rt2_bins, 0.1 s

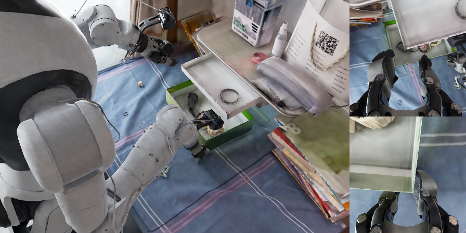R 392 -124 13, 43 1 -90, 1 -100 0, 20. L 410 83 273, 74 -23 -63, -30 -95 0, 37. Camera -24 -572 920, 37 53 -77, 83 -56 1

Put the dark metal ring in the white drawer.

0 126 128 133 128 128 128 255 122 137 126 128 129 128 174
